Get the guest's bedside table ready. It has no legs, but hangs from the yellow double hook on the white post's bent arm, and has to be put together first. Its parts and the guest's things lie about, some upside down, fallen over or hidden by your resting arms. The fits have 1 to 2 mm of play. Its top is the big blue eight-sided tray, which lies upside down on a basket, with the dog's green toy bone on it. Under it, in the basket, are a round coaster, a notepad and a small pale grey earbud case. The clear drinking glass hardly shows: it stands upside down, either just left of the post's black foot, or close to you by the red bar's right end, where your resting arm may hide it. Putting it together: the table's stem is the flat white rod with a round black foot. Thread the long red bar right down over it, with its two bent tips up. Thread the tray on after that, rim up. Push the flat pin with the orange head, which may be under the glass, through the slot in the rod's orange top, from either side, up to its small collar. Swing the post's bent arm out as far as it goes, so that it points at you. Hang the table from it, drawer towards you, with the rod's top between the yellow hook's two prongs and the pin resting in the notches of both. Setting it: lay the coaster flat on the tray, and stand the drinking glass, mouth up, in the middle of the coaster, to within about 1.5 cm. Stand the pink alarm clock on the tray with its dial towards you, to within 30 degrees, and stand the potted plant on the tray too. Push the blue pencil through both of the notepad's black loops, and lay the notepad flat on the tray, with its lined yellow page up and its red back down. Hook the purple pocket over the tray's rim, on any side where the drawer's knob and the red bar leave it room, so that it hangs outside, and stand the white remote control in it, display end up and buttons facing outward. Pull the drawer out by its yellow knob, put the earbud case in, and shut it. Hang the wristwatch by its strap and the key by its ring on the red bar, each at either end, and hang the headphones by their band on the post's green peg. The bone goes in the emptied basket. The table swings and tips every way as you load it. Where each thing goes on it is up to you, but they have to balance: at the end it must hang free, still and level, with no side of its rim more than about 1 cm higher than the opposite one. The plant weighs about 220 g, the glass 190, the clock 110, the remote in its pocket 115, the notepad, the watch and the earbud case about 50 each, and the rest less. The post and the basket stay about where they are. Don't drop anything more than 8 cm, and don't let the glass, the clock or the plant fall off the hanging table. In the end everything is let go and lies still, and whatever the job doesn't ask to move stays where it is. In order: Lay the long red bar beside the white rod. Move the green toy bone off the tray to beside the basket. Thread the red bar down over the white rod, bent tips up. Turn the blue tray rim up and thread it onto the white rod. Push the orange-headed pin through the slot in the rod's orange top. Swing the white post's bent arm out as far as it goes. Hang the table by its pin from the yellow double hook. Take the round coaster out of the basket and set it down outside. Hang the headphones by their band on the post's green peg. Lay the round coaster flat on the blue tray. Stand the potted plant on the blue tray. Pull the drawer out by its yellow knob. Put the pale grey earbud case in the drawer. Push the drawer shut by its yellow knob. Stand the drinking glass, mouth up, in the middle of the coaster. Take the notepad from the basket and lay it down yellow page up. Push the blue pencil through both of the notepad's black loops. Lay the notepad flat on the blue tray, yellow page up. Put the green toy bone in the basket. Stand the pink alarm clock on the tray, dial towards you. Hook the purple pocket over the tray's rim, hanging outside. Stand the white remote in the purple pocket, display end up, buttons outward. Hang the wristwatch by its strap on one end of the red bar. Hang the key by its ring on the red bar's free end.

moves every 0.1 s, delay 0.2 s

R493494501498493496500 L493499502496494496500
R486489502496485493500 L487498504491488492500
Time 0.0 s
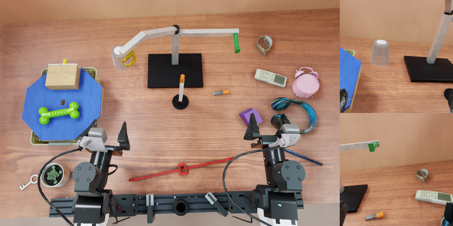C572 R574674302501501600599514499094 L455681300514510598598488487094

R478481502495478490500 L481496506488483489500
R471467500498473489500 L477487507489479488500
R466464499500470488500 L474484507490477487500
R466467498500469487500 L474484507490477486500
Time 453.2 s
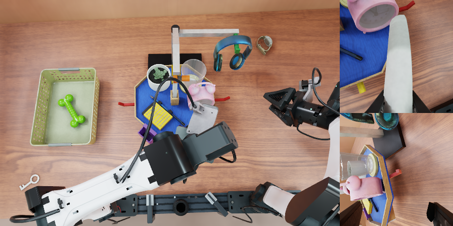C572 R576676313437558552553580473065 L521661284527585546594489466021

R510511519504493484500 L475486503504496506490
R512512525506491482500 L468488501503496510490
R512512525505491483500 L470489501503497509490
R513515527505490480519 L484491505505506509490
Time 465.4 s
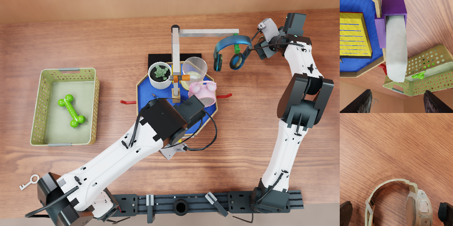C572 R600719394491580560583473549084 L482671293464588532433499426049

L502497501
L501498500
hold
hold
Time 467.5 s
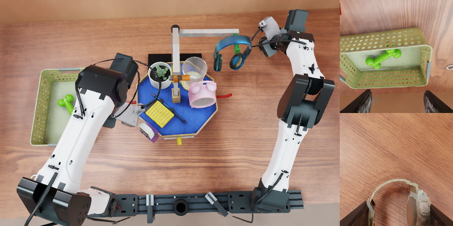C572 R599716390490583555584477550052 L446671303459591506489502401049

R490456465501499503490 L496501505508482498500
R488464461499499504490 L501501504510479498500
R488467459499498504490 L502501504516467497500
R487467459499498505490 L501501503521456497500
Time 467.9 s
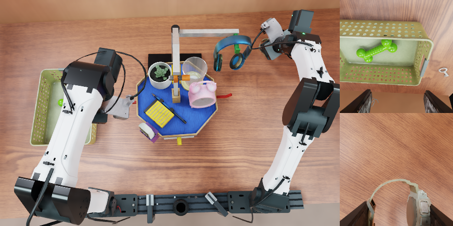C572 R596707380489584553584479550052 L442671304459591504505506400049

R489471468500498504490 L501501503519461497500
R492476482500507509490 L501501503522454497500
R496483490499517514490 L501501503525446496500
R497489492496531522490 L501501502528438496500
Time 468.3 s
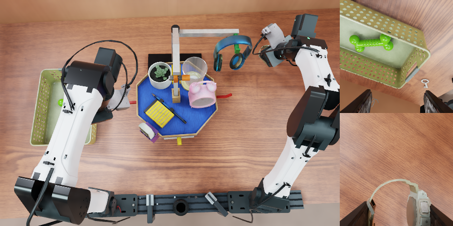C572 R593701371486585551585483550052 L443671304460592504541522411049

R497489492494541529490 L501501503530434496500
R498487493493549534490 L500501503531431496500
R498486494492554536490 L500500503532430496500
R498486494492556538490 L500500503532430496500
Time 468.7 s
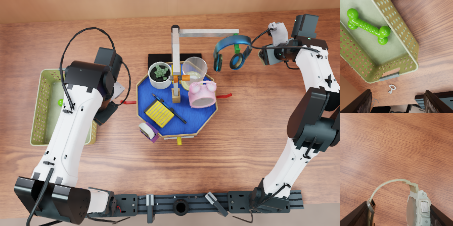C572 R593701371486585550598506518052 L443671304460592504582537457049

R498486494492556538490 L500500503532430496500
R498486494493550534490 L500500503532430496500
R498486494494544530490 L500500503532431496500
R491483481491533524490 L500500503528438497500
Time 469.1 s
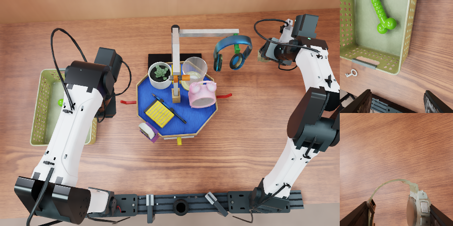C572 R592701371485585550586536463052 L443671304461592504589537528049

R485479468488525521490 L499500503525445497500
R480474461487518518490 L487504495518456498500
R479469461488515516490 L476508486512464498500
R483473472493511512490 L478508485507475499500
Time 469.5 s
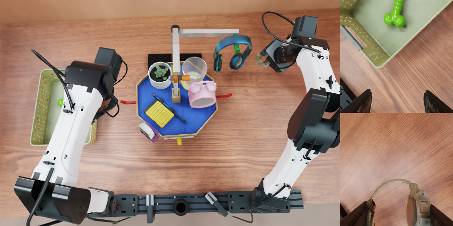C572 R590701363481590540561542433052 L443672304461592503559522578049

R482476474494509511490 L476508479505479499500
R479478470492509512490 L473510477505480499500
R480480471492507511490 L474510478503483499500
R479479471492508512490 L474511477503483499500
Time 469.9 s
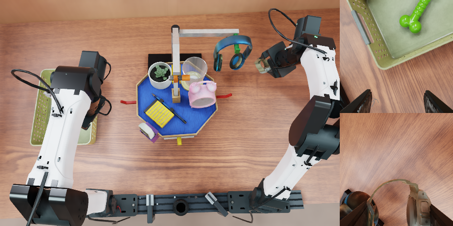C572 R585696353475592530547539421052 L434674299463593498537516591049

R478479467491509513490 L472513476503482499500
R480480470492508511490 L475512477502484499500
R478479469492508511490 L474511476503483499509
R477479467491508513490 L472513475503482499509
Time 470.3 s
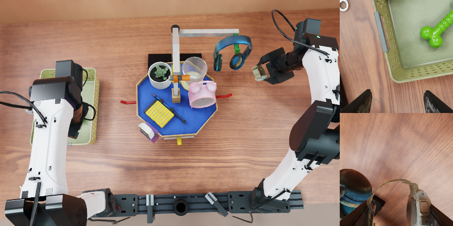C572 R581693344468592521535532412052 L424677292466594493519514597049

R479482469491507512490 L476512477502484500500
R477482469491508512490 L476512477502485500500
R475483466490509513490 L474513476503483500500
R477484468491508512490 L477512477502485500500
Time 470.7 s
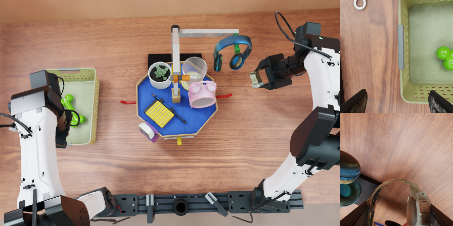C572 R576690336460591513525525406052 L415680286469595490500510599057

R471493477495506509490 L476512476502485499500
R465505483497504507490 L474513475502484499500
R465508485498503506490 L478512477501487499500
R477502488498502505490 L478514477501487499500
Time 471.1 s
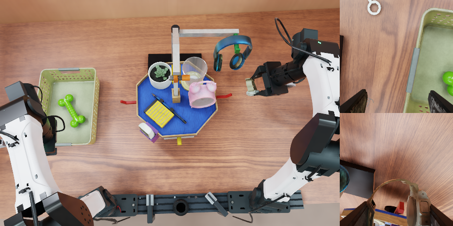C572 R568690329454588508517517403052 L405683279473595487478507597057

R490494492500502504490 L475516476502485499500
R496491495502502502490 L478516477501487499500
R496491495503501502490 L479517477500487498500
R496491495503500502490 L477519476500485498500
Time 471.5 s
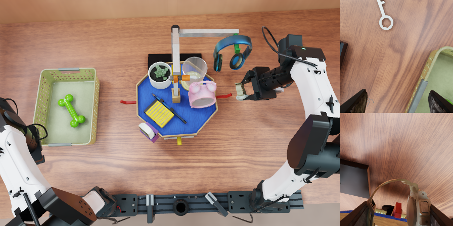C572 R563693328452587505515514402052 L395685273474596487461502592057

R496491494503500502490 L479518478500486498500
R497493496 L480521479500486498500
R498496498 L480522480501487498500
L481524480501487498500
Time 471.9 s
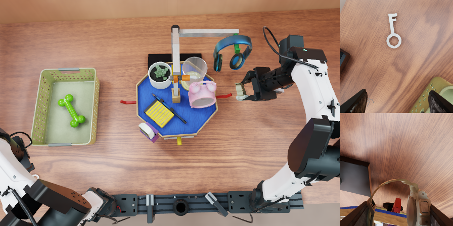C572 R563690326451587508514516402052 L387689266477596485446500584057

L490519485500491498500
L499521491499495498500
L503523495499498499500
L504525495498498498500
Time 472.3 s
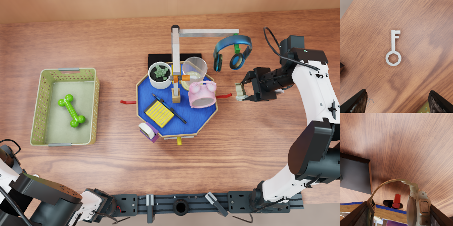C572 R562690326450586508514517402052 L380693262479597485437498577057

L505523494498498498500
L505520495498498498500
L505518494498498498500
L505518495498498498500
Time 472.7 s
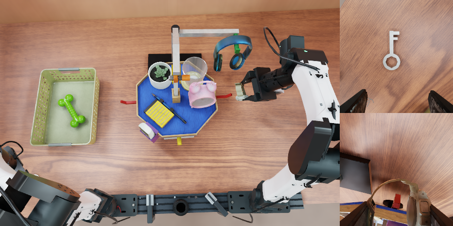C572 R562690326450586508514517402052 L380698262479597485437498577057

L505518494498498498500
L505518494498498498500
L505515495
L506512495
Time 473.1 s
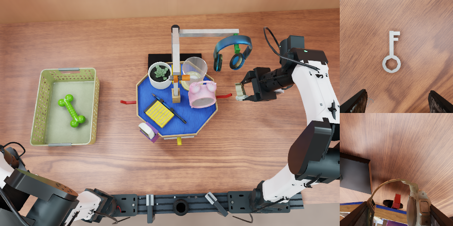C572 R562690326450586508514517402052 L379701262480597485436499577057

L506510495
L506509495
L506509496
L506508496
L504506496
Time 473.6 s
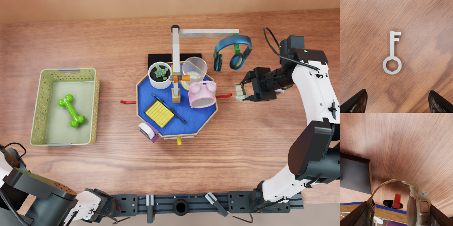C572 R562690326450586508514517402052 L380703262481597484436500577057

L502503498
L501501498
hold
hold
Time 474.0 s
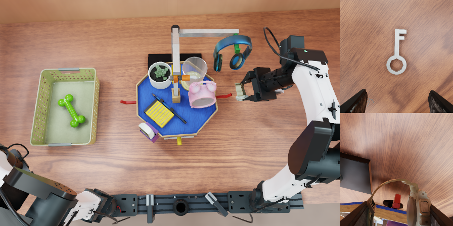C572 R562690326450586508514517402052 L381704261482597484435501576057

hold
hold
R496502497496501499490
R492503495493502499490
R488506495493502499490
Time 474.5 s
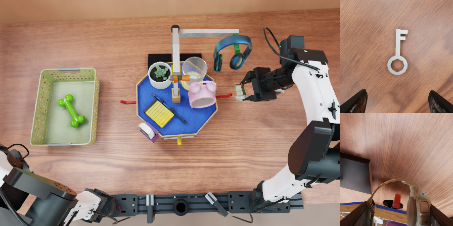C572 R562690326450586508514517402052 L381704261482597483435501576057

R487509497494501498490
R488512498495501498490
R489515497496501498490
R490517497496501498490
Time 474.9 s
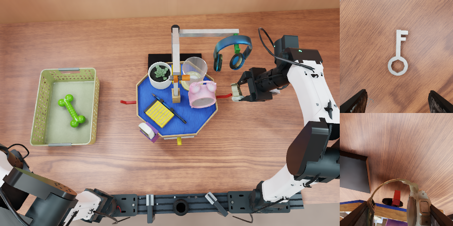C572 R558691326450586505513514402052 L381704261482597483435501576057

R490516497496501498490
R490515498497501498490
R490515497497501498490
R489515497496501498490
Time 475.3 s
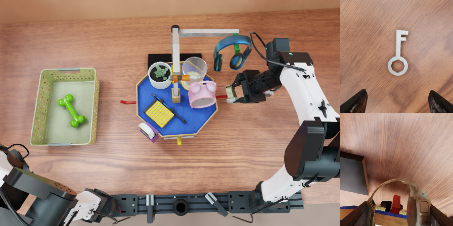C572 R555694326450586505513513402052 L381704261482597483435501576057

R489514497497501498490
R493511498497501498490
R494511496496502498490
R494511498497501498490
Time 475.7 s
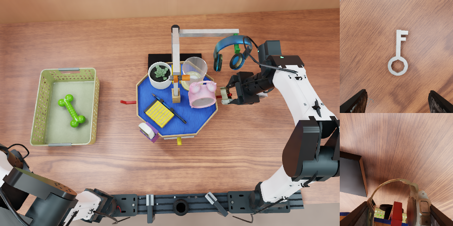C572 R551697325450586505514513402052 L381704261482597483435501576057

R493512498497501498490
R494512498497501498490
R495513498497501498490
R495514497497501498490
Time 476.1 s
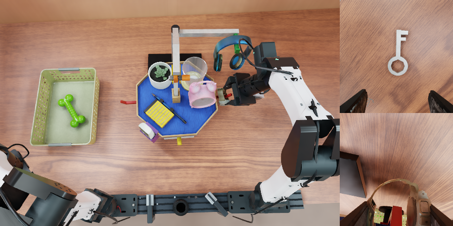C572 R548699325450586505513513402052 L381704261482597483435501576057

R496513497497501498490
R498511497497501498490
R500508497497500498490
R500507498497500498490
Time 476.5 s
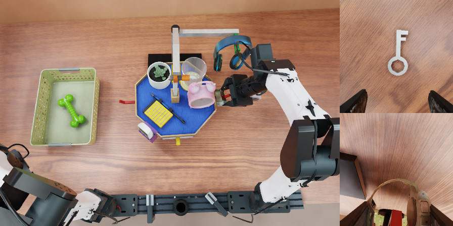C572 R547701325450586505512513402052 L381704261482597483435501576057

R500507498497500498490
R500507498497500498490
R500507498497500498490
R500506499
R500505499
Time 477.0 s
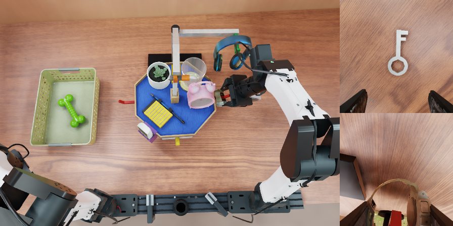C572 R547701325451587505513512402052 L381704261482597483435501576057

R500503500
hold
hold
R500498501
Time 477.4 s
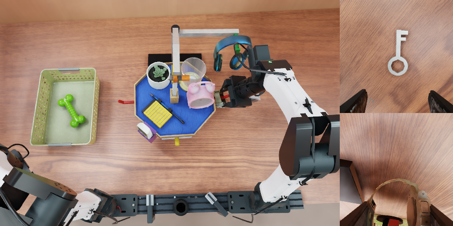C572 R547703325452588503512510401052 L381704261482597483435501576057

R500498501
hold
R499498501
R499498502
R500498502
R500499502
R500498502
R499498502
R499498501
R500499501
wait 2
R500499501501500501522 L499514499
R500499500501500501522 L498528498
R500499500500500501518 L501538495
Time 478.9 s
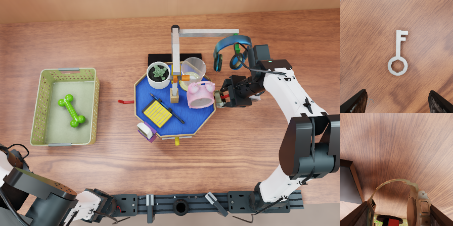C572 R547703325452588503512510401054 L380705261480597484435499576057

R500500499 L503543493498500496500
R504491500 L504541493497501495500
R508482499 L505536493497501495500
R511474500 L505526494498501495500
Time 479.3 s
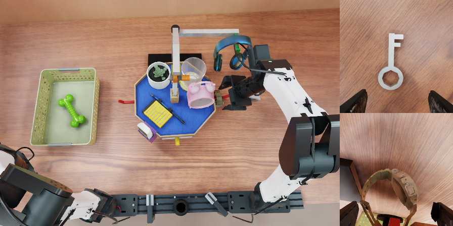C572 R547702325451587502512509401073 L379716261478596485434497575057

R513471502503500500500 L504518495498501496500
R513472503504500499500 L503513497498501496500
R510475502505499499500 L504512497498501496500
R509477502505499500500 L504511497498501497500
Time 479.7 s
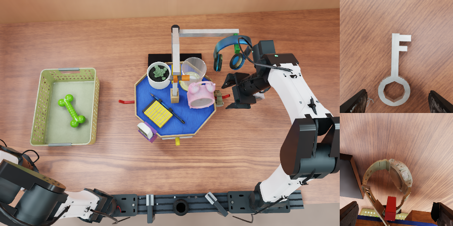C572 R549696324451587500512506401073 L379721260479596484435498576057

R509480501505499500500 L503509497499501497500
R508481501505500500500 L504508497498501497500
R507482501504500499500 L503508497498500497500
R507482501504500499500 L503508498498500497500
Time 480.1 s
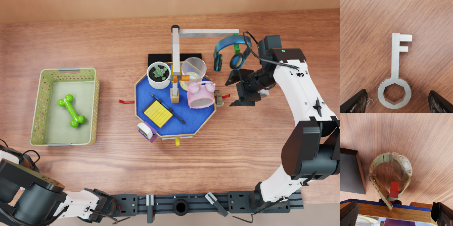C572 R551692324451587500513507401073 L379722260479596484435498576057

R507482501504500500500 L503506498499500497500
R508484500504500500500 L501503498
R507486500504500499500 L501502499
R505488500504499499500 L501502499
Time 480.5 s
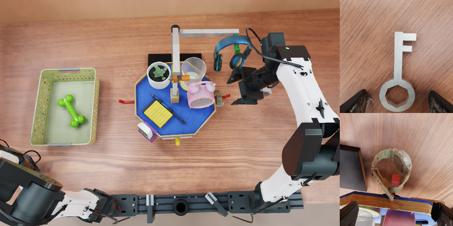C572 R552688324451587500512507401073 L380723260480597483435500576057

R504490500504500499500 L501502499
R504491500504500499500 L501502499
R504492499503500499500 L501502499
R504492499503500499500 L501502499
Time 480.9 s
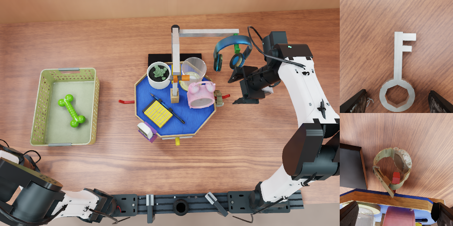C572 R552688324451587501513508401073 L380723260480597483435500576057

R504493500 L501502499
R503496500 L501502499
R502499500 L501502499
L501502499
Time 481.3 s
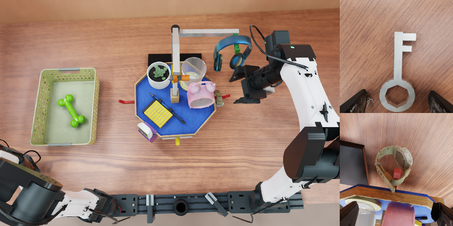C572 R553685324451587503513510401073 L380723260480597483435500576057

L501502499
L501502499500500499460
L501502499500500499460
L502502500500500499463
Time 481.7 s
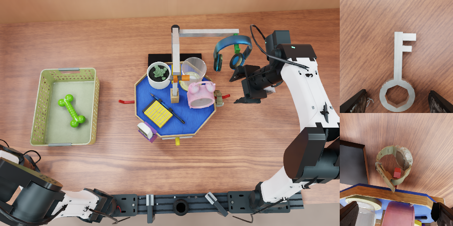C572 R553685324451587503513510401073 L380723259480597483435500576037

L502502500500500499470
L502502501500500499470
L502502501500500499470
L502502500
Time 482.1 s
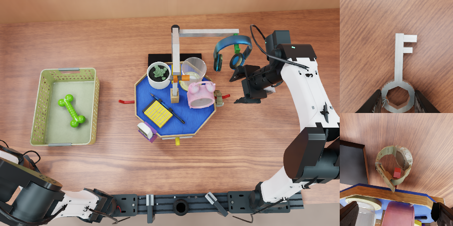C572 R553685324451587503513510401073 L379723259480597483435500576031

L502502500
L502495501
L502488500
L501476502
L499464504
L509453516507505502490
L520446527511509503490
L534447534513512500490
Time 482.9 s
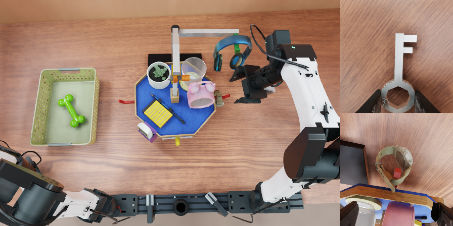C572 R553685324451587503513511401073 L385718257488597479435508576031

L540451538514514498490
L536458538514512497490
L532464536513509497490
L529467535512507497490
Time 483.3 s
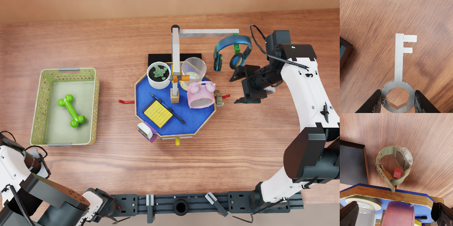C572 R553685324451587503513511401073 L400704264492599488448506585031

L520474527510504498490
L519475530511504498490
L523475533510506496490
L529473537510507495490
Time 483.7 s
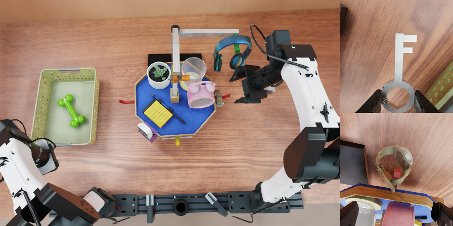C572 R553685324451587503513511401073 L408699270498600494456505590031

L521477531510504497490
L521480532509504495490
L523480535508505494490
L527480542508507492490
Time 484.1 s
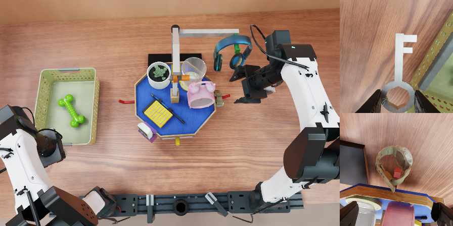C572 R553685324451587503513511401073 L415694278503600498464503593031

L522484533507504493490
L522485534507504492490
L524485537506505492490
L527485544507507491490
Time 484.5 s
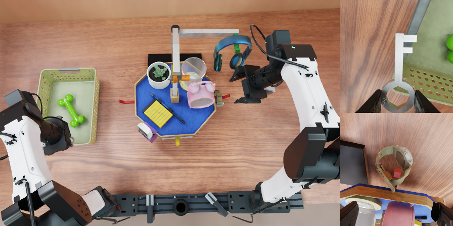C572 R553685324451587503513511401073 L421692287510600501471502596031

L522486534506505492490
L522486534505505491490
L523486537505506491490
L527486544505507490490
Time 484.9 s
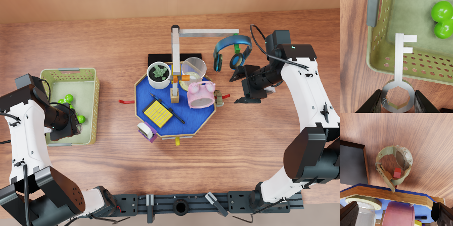C572 R553685324451587503513511401073 L427690298518598502480502598031

L522487533505505491490
L524487534505505491490
L525486535504505491490
L528487538504507490490
